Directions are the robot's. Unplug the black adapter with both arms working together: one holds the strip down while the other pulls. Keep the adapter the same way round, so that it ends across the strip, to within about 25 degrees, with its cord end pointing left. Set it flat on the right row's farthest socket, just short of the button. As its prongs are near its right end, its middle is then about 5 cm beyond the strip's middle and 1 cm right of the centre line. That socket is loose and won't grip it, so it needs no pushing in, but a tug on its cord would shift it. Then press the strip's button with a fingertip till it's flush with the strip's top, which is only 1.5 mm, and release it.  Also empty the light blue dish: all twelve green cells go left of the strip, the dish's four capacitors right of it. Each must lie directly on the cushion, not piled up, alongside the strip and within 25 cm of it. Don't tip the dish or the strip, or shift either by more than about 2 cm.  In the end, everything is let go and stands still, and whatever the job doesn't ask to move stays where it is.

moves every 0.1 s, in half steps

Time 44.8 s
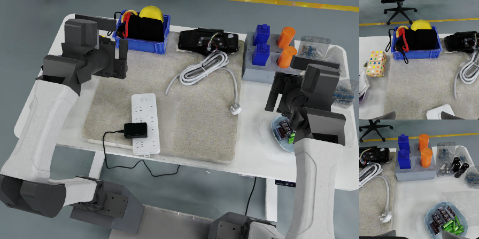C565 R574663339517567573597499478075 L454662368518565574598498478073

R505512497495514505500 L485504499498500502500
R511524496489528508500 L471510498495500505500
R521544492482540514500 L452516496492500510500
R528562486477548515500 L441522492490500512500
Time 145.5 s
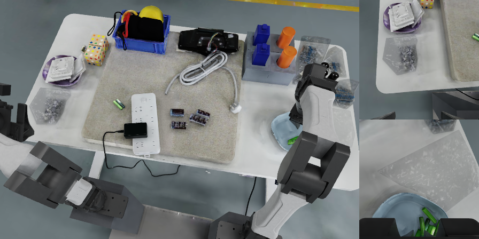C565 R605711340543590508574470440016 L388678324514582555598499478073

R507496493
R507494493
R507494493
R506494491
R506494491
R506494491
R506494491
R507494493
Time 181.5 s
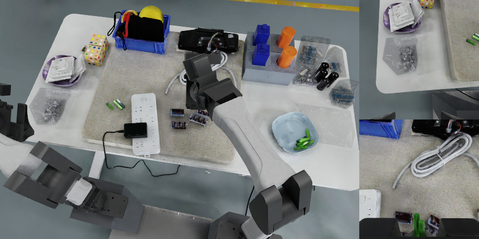C565 R511683350486580558599511509013 L388678324514582555598499478073

R406502521512464500490
R406502521512464500490
R406504519512464500490
R406504518512464500490
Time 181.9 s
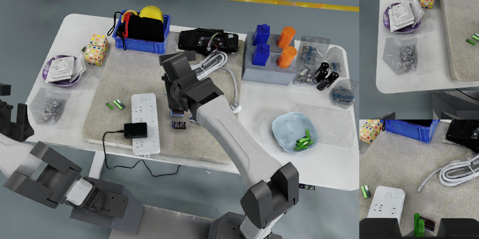C565 R496682351475577558595510529013 L388678324514582555598499478073

R405506516512462500490
R403506516512462500490
R405506516512462498490
R403506516512462498490
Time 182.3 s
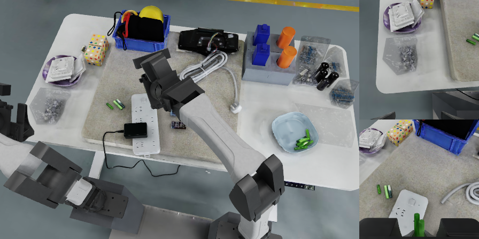C565 R481680351463574556588507548013 L388678324514582555598499478073

R403506516512462498490
R405510514512462498490
R404512512510462498490
R406518511510462498490
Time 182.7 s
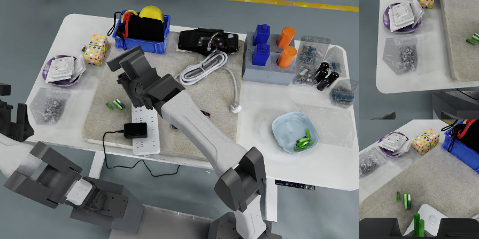C565 R466679353452570553577504564013 L388678324514582555598499478073

R406524509510462498490
R409540506505470495490
R411550506503478495490
R420568506499486494490
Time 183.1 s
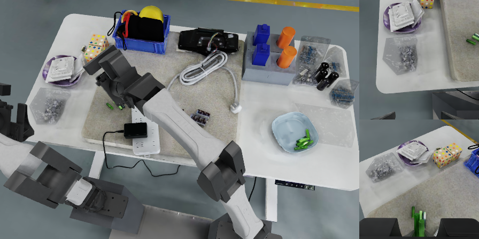C565 R451680354444567549566500575013 L388678324514582555598499478073

R432582506497494495490
R438590509497498495490
R444590514
R456566515
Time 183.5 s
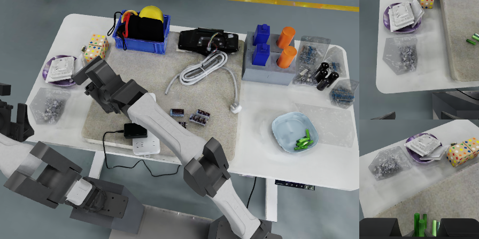C565 R442692353443570544562500579013 L388678324514582555598499478073

R461554518
R465546519502508502490
R464542524503508504490
R472542520500508502490
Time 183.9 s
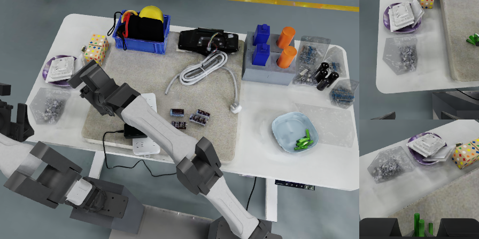C565 R437696354443569545562500579013 L388678324514582555598499478073

R479548515500506500490
R485548515500506498490
R487546515500506498490
R488546513500506498490
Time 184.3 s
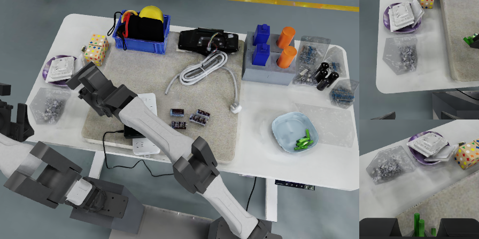C565 R435699355443569545562500579013 L388678324514582555598499478073

R490546512500506498490
R492546512500506500490
R492550512500506498490
R496556511497506496490
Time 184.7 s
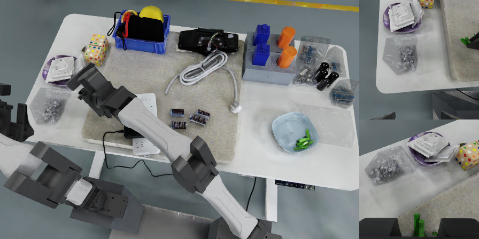C565 R434700355442568545562500579013 L388678324514582555598499478073

R498548509497506496490
R498546509497506496490
R499546506497506496514
R499548506497506496512
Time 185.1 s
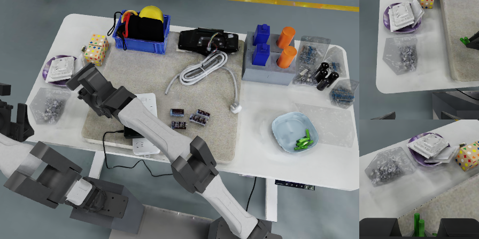C565 R433700356442567545562500579021 L388678324514582555598499478073

R501548506497506496511
R501546506497506495500
R501540506497506495500
R501536506497506496500
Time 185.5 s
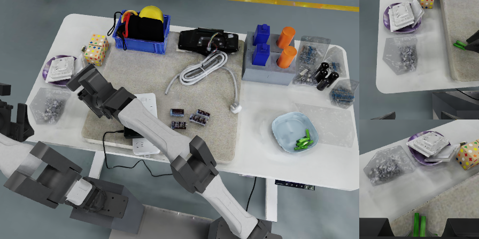C565 R433701356442567546562500579023 L388678324514582555598499478073

R501536506497506496500
R501536506497506496500
R501538504497506496500
R501538506497506496500
R501536504497506496500
R502536502497504495500
R502538502497504495500
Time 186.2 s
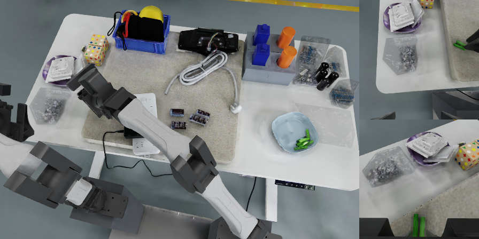C565 R433701356442567546563500578023 L388678324514582555598499478073

R502538502497504495500
R502538502495504495500
R502538502495504495500
R502536502495504495500
R502534502497504495500
R502530502497504496500
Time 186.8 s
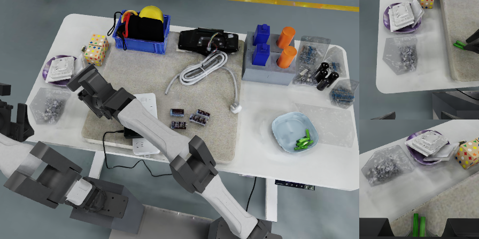C565 R433702356443568546563500578023 L388678324514582555598499478073

R502528502
R502528502
R502528502
R502528502
R502528502
R502528502
R502528502
R502526502
R502524502
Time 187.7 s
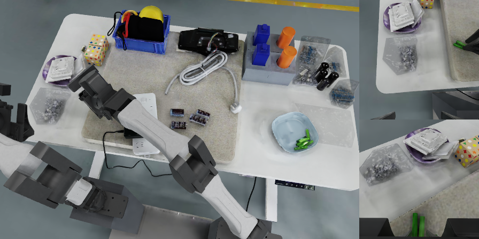C565 R433704356444568547564500577023 L388678324514582555598499478073

R500518500
R500512500
R500508500
R500508500
R500484500502500502500
R500460500505500505500
R512436498506500507500
R524412495506500509500
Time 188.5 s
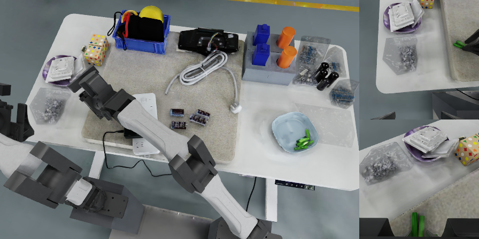C565 R434705356444569547564500577023 L388678324514582555598499478073

R545396493506500507500
R562380491505498505500
R575380489503498504500
R586392492500498500500
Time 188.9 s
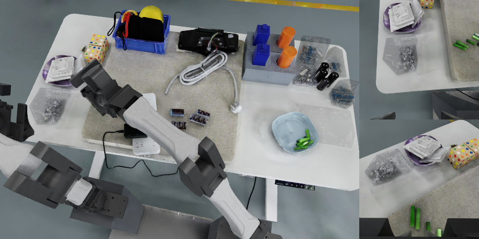C565 R438694354443567548564500576023 L388678324514582555598499478073

R598418490497498496500
R601440485494498493500
R604458479491508494500
R602462479489520498500
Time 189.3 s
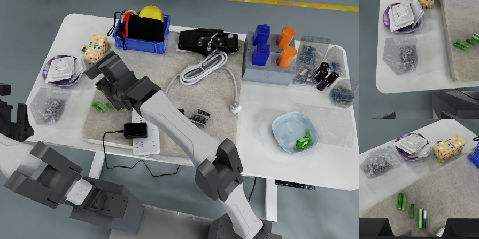C565 R454686354447570548568500574023 L388678324514582555598499478073

R602466479490528502500
R603466485491534504500
R602466491493540506500
R602466497495542505500
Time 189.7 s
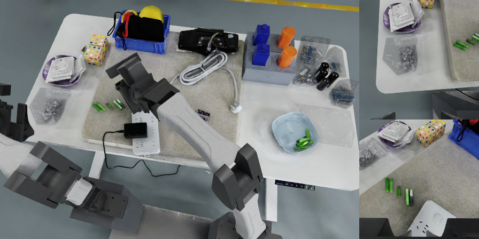C565 R469686351456574550578504562023 L388678324514582555598499478073

R602470497495544505500
R602472497497544505500
R604474497495544505500
R603474495495544505500
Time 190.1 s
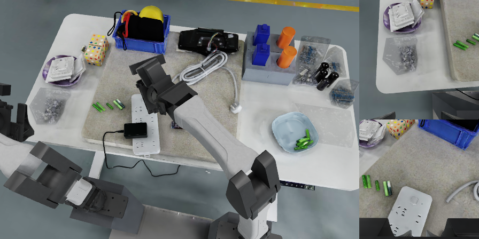C565 R483687350467576555589507544023 L388678324514582555598499478073

R603474495495544505500
R606478488495544503500
R605482486492542502500
R605484484492542502500
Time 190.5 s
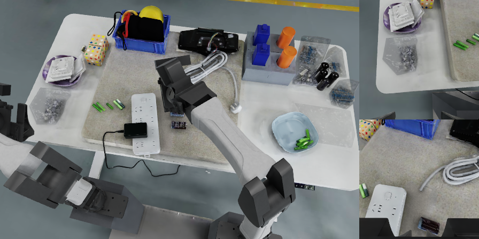C565 R497686350479578559597509524023 L388678324514582555598499478073

R605484484490542502500
R607486482490542502500
R606486480490542502492
R606488478490542502492
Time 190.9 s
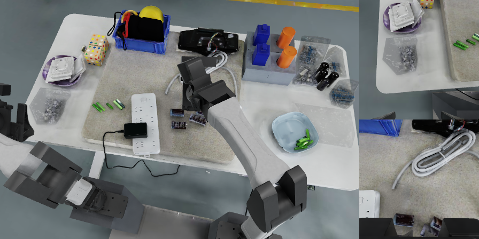C565 R512687350491581558599510503015 L388678324514582555598499478073

R603488477490542500500
R601488477490542500500
R601490475490542500500
R603492473490542502500
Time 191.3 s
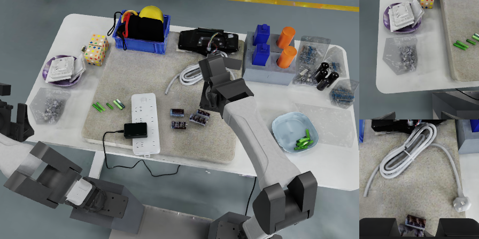C565 R527687349502584554598509481015 L388678324514582555598499478073

R603492473490542502500
R601492473490540500500
R599492473490540500500
R596496472490540500500
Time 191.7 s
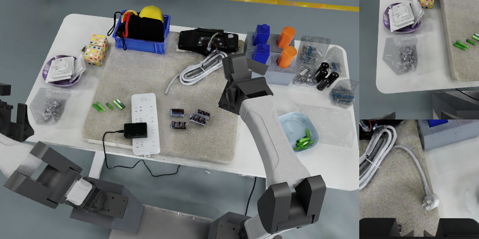C565 R542689348513587547591508460015 L388678324514582555598499478073

R596498472490540500500
R594500472490540500500
R592504473490540500500
R593508475490540500500
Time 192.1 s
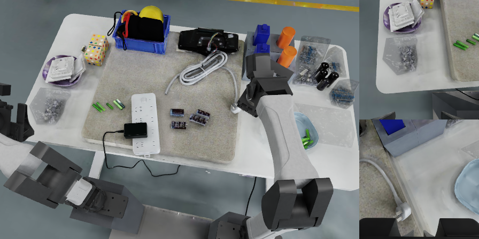C565 R555690346521589541582507444015 L388678324514582555598499478073

R591514475488540500500
R591520477486540501500
R589522477486540501500
R588518480486538501500
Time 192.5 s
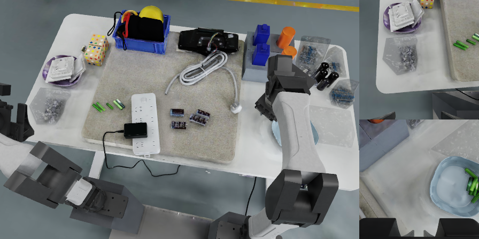C565 R571694344529591529567502426015 L388678324514582555598499478073

R589510484490538500500
R589506488492538500500
R590504490492540500500
R589506488492540500500
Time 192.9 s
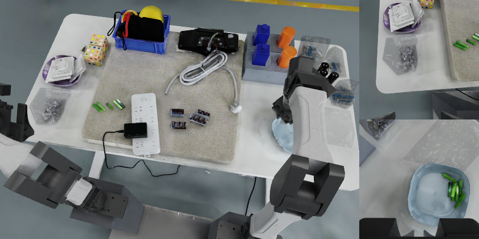C565 R585698342533593517550498414015 L388678324514582555598499478073

R586512482492540500500
R583516477490540500500
R557508480494528499500
R550508484496518499500
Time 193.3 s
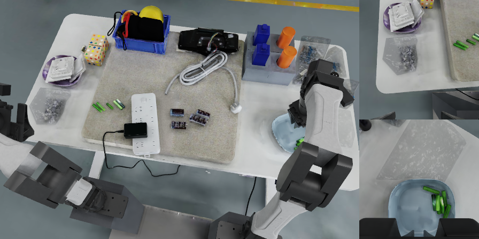C565 R597702340535593506534493406015 L388678324514582555598499478073

R541506483500508498500
R543510483
R538514486
R532514485
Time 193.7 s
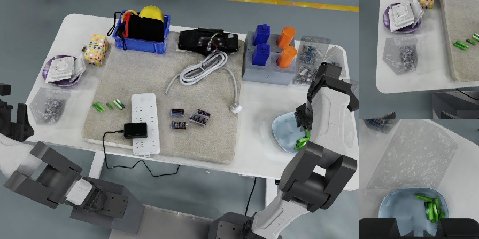C565 R602704337536593504530493405015 L388678324514582555598499478073

R524512489
R522512489
R520510490
R521508492
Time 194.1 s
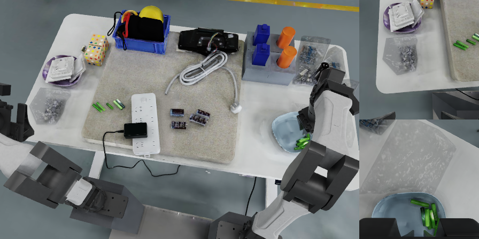C565 R605707336536593504530492405015 L388678324514582555598499478073

R519508492
R517508492
R513506493
R509500496
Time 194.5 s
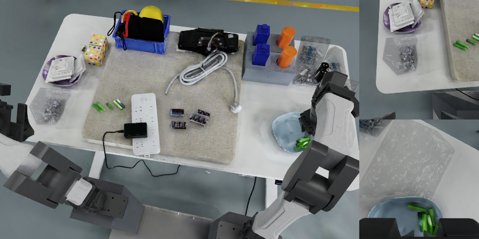C565 R607709335537593504530492405015 L388678324514582555598499478073

R505498497
R504496497
R503496495
R503496495
R503496495
R503496495
R503496495
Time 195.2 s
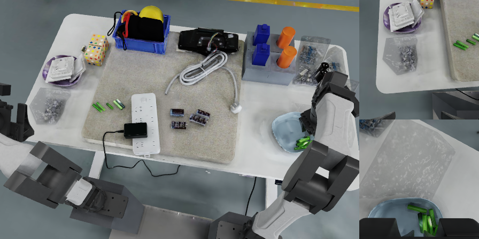C565 R607709335537593504531492405015 L388678324514582555598499478073

R503496495
R501496496
hold
R498496500
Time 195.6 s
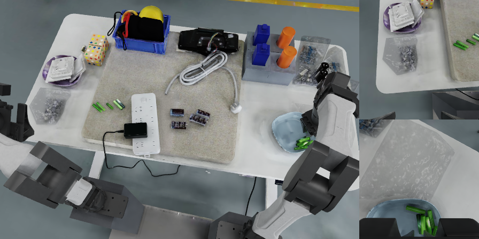C565 R608709335536593504531492405015 L388678324514582555598499478073

R498496500
R498496500
R498496500
R498496500
R498496500
R498496500
hold
R500496500
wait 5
R503500495500502500500
R506502491498504500500
R507504486498506502500
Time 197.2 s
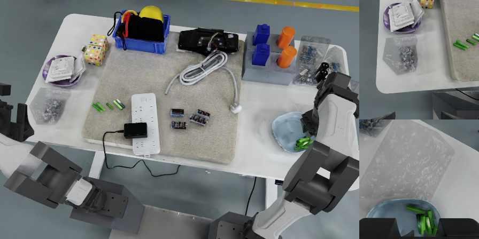C565 R608709334536593505531493405015 L388678324514582555598499478073

R505504487
R502510489496504503500
R499514494495502503500
R497516495495500503500
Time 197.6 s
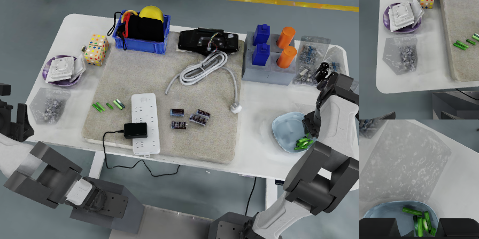C565 R609709333535593504529493405015 L388678324514582555598499478073

R497522495493500504500
R495528495491500506500
R495532495491500506500
R494536493489500506500
R494536493489500506500
R494536493489500506500
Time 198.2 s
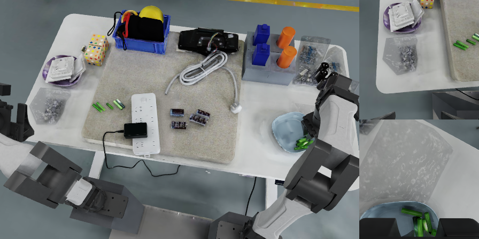C565 R609711333534594502529491405015 L388678324514582555598499478073

R494538493489500506500
R494538493489500506500
R494536493489500506500
R494536493489500506500
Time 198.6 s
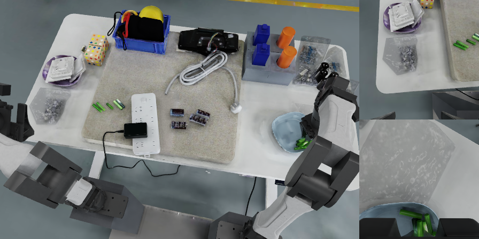C565 R608714333533595499530489405015 L388678324514582555598499478073

R494536493489500506500
R494536493489500506500
R494536491489500506500
R494536491489500506500
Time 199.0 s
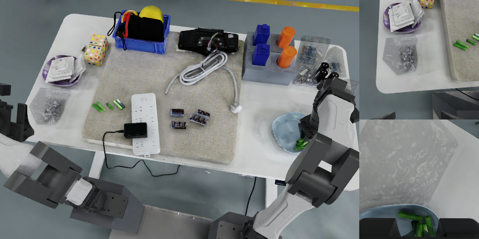C565 R608717332531595497530487405015 L388678324514582555598499478073

R494534491489500506500
R494540491487500507500
R500500500500500500500
hold
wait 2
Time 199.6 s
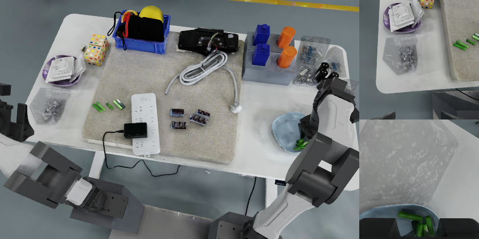C565 R608717332531595497530487405015 L388678324514582555598499478073

R500502500500500500485
R500502500500500500485
R500504498498500500494
R499504496498500500494
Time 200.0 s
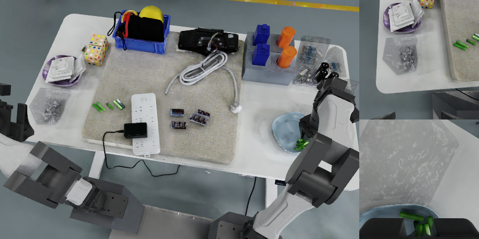C565 R608716333531595498530488405006 L388678324514582555598499478073

R499504496498500500494
R500496498500500500494
R500490498502500498494
R502474500507500494494
R502460502512500491494
R496440503516498490495
R493428504518496490494
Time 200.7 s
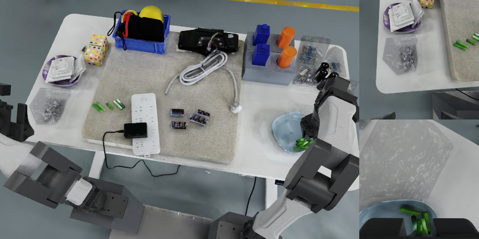C565 R608711332534594502530492405006 L388678324514582555598499478073

R473430497513490495494
R453438489508486498494
R435448481503482504494
R422454477499478506494
